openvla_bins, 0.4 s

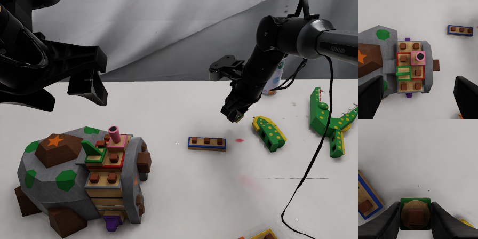R 143 -17 604, -13 61 78, 68 -51 52, 31. L -145 -30 322, 20 37 91, 98 -9 -18, 75. Camera 471, -5 -73 -68

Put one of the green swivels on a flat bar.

115 140 115 130 80 96 50 128 128 128 128 128 128 191
